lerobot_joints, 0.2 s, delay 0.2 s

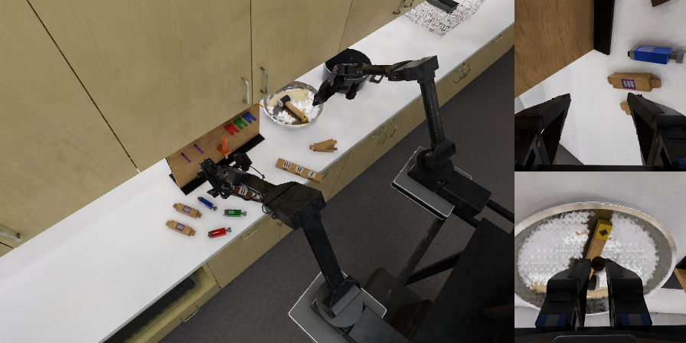R joints -13 43 -9 -163 -45 -36, 538 -383 125, 25 15 -96, -20 97 10, 15. L joints -9 37 0 44 21 44, 589 258 162, 60 16 -79, -80 6 -60, 63. Camera 85 525 1132, 35 -39 -86, -75 -67 0
{"right_j1.pos": -13.3, "right_j2.pos": 43.0, "right_j3.pos": -8.6, "right_j4.pos": -163.2, "right_j5.pos": -45.4, "right_j6.pos": -36.2, "right_grip.pos": 23, "left_j1.pos": -9.2, "left_j2.pos": 37.3, "left_j3.pos": 0.2, "left_j4.pos": 44.4, "left_j5.pos": 21.2, "left_j6.pos": 43.9, "left_grip.pos": 97}

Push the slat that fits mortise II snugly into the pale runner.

{"right_j1.pos": -15.8, "right_j2.pos": 54.0, "right_j3.pos": -20.8, "right_j4.pos": -164.5, "right_j5.pos": -45.3, "right_j6.pos": -45.5, "right_grip.pos": 0, "left_j1.pos": -6.4, "left_j2.pos": 40.4, "left_j3.pos": -2.2, "left_j4.pos": 38.3, "left_j5.pos": 23.2, "left_j6.pos": 35.8, "left_grip.pos": 98}
